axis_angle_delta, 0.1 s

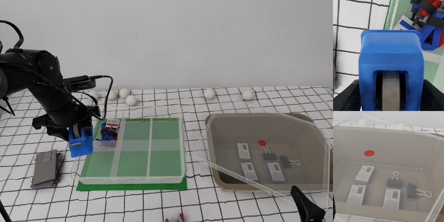R 177 -274 145, 94 10 -33, 12 -99 3, 100. L 339 257 125, 11 2 -99, 25 -97 1, 47. Camera 13 18 546, 69 2 -73, 0 -100 -3

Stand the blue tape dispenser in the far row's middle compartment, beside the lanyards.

right position: 0.0 0.0 0.0
left position: 2.0 -3.5 -0.3; rotation: 0.03 0.14 -0.99 3.4; gripper: 0.3
